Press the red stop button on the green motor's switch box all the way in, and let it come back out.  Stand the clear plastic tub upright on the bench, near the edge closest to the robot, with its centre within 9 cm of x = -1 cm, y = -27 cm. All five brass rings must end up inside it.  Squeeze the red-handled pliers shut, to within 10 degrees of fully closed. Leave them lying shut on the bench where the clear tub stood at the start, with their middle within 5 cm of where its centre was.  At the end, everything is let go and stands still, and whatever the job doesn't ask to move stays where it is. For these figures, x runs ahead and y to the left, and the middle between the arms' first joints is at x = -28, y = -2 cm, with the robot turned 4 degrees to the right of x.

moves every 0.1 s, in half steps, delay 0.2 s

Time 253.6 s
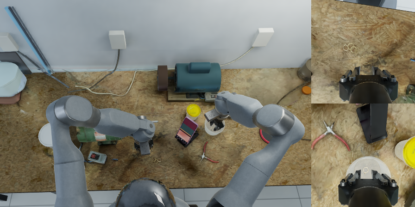C564 R576829374500600500459500591032e597686318 L483829343501600500401501484037e425684334

R506404489511500504500
R514424469513502506506e562460413
R523458449511502506506e568482409
R521490444507502504505
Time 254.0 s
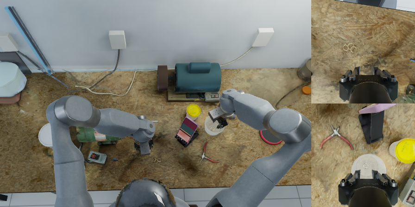C564 R577815372498600506458494591034e602678309 L483829343501600500401501484037e425684334

R511498460505500504500
R506500477
R503500491
hold
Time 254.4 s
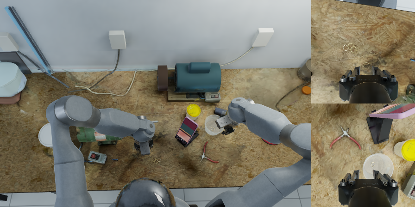C564 R581812364496599511459488590039e611676297 L483829343501600500401501484037e425684334

hold
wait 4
R500522500500500500489 L500500500500506500491
R501544498500500500489 L500502500500510500491
R502554494498500499481 L500504500500522500494e479524506
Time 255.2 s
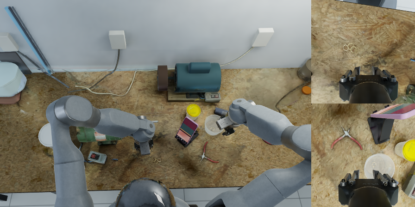C564 R581812363495599511459488590038e612676296 L483829343501600500401501484036e424685334

R501548498498500499487 L500506500502530501500e473532506
R499526502500500500474 L503508497500532500500
R499508502500500500480 L504508495498536499500
R499500504500500500490 L501508496498532499500e482524503
